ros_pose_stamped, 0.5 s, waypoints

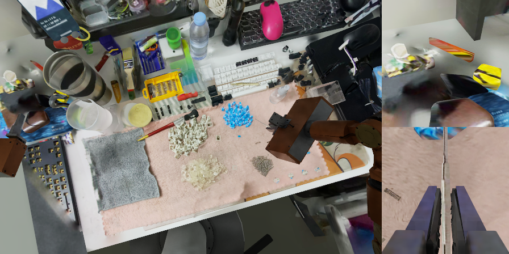R 412 -258 55, 17 25 -95, 83 -56 0, 4. L 421 465 129, 93 0 -36, -1 -100 -3, 84. Camera 322 -42 694, 14 2 -99, 1 -100 -2
right_pose: {position: {x: 0.4120, y: -0.2579, z: 0.0546}, orientation: {x: -0.872, y: -0.466, z: -0.134, w: 0.072}}
right_gripper: {position: 0.0045}
left_pose: {position: {x: 0.4210, y: 0.4654, z: 0.1290}, orientation: {x: -0.825, y: 0.014, z: -0.564, w: 0.010}}
left_gripper: {position: 0.0840}

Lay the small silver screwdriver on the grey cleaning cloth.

right_pose: {position: {x: 0.3394, y: -0.0853, z: 0.0794}, orientation: {x: -0.868, y: -0.470, z: -0.142, w: 0.074}}
right_gripper: {position: 0.0000}
left_pose: {position: {x: 0.4225, y: 0.4666, z: 0.1312}, orientation: {x: -0.825, y: 0.014, z: -0.565, w: 0.010}}
left_gripper: {position: 0.0838}
